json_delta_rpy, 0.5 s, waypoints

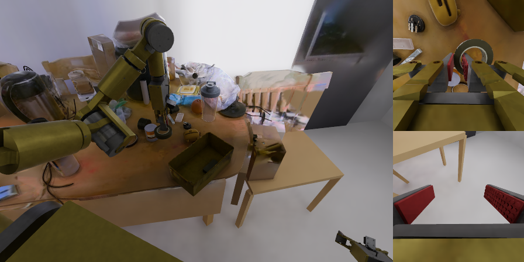R 553 -434 -235, 72 -4 -69, -2 -100 4, 83. L 527 373 95, 0 1 -100, -96 -29 0, 15. Base. Head 24 42. Camera 53 23 578, 68 30 -66, 41 -91 0

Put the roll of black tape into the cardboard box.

{"right": {"position": {"x": 0.0, "y": 0.1, "z": 0.0}}, "left": {"position": {"x": -68.0, "y": -170.2, "z": 15.9}, "rotation": {"roll": -4.0, "pitch": -0.9, "yaw": -33.4}, "grip": 0.10}, "base": {"forward": 0.0, "left": 0.0, "turn_left": -0.1}}
